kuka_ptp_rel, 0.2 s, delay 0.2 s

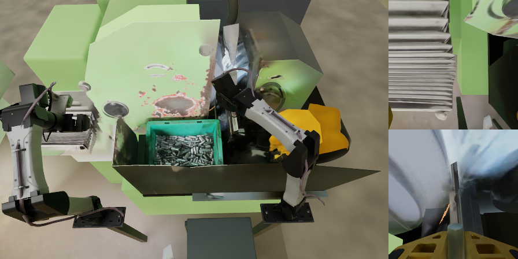R joints 40 108 109 -47 36 27, 441 -161 273, 80 -9 -59, -6 -100 7, 10. L joints 13 77 98 -84 6 11, 274 444 304, 48 0 -88, 1 -100 1, 94. Camera -186 -12 973, 54 0 -84, -2 -100 -1

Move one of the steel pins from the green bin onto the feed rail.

R: PTP_REL {A1 -0.10, A2 -0.09, A3 -0.08, A4 -1.26, A5 -0.29, A6 -0.30}
R: GRIP(0.0)
